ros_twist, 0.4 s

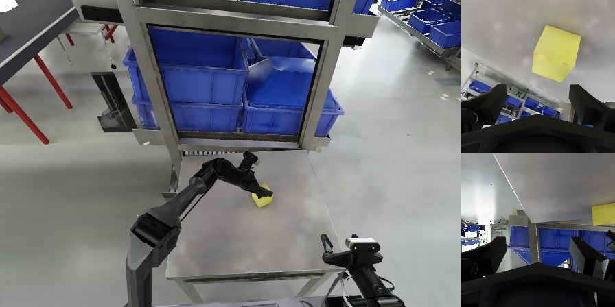R 185 -292 98, 91 2 -42, 1 100 7, 84. L 385 -68 109, 14 -70 -70, 81 48 -32, 83. Camera -83 36 814, 67 0 -74, -3 -100 -3

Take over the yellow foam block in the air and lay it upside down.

right_twist: {linear: {x: 0.000, y: -0.001, z: 0.000}, angular: {x: 0.00, y: 0.00, z: 0.00}}
right_gripper: {position: 0.084}
left_twist: {linear: {x: 0.003, y: 0.026, z: -0.060}, angular: {x: 0.29, y: -0.45, z: -0.16}}
left_gripper: {position: 0.084}
